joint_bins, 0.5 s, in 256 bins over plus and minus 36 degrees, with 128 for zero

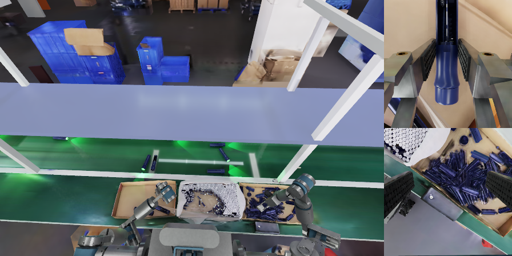R joints 142 -47 -94 -116 72 140 1, 334 -410 217, 20 6 -98, 59 -80 7, 92. L joints -103 -95 143 -104 13 115 -82, 450 248 31, 27 20 -94, 58 -81 -1, 28. Camera -58 -16 1302, 67 4 -74, 4 -100 -1

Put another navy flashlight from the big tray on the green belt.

128 128 128 128 128 128 128 253 75 117 107 145 99 152 141 0
